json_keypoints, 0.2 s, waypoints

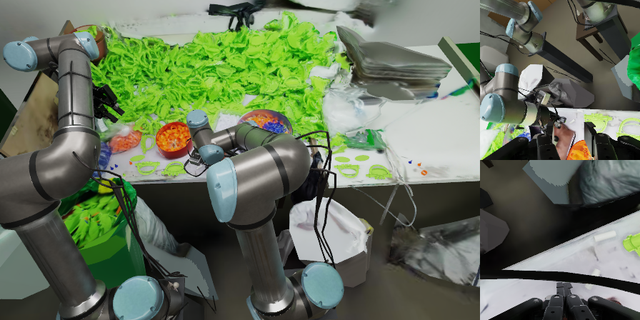R 534 84 20, 0 0 -100, 42 91 -1, 3. L 571 364 331, -36 -65 -67, -12 74 -66, 40. Camera -99 -35 1037, 54 -2 -84, -7 -100 -2
{"right": {"points": [534.1, 84.7, 139.7, 528.7, 73.8, 19.8, 538.3, 94.5, 19.6]}, "left": {"points": [614.0, 442.3, 410.8, 567.5, 385.9, 311.1, 574.7, 341.6, 350.8]}}

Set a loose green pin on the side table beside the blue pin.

{"right": {"points": [534.2, 83.6, 176.2, 529.9, 74.2, 56.3, 538.4, 92.3, 56.2]}, "left": {"points": [613.3, 442.3, 411.3, 566.9, 385.6, 311.7, 574.0, 341.8, 351.0]}}
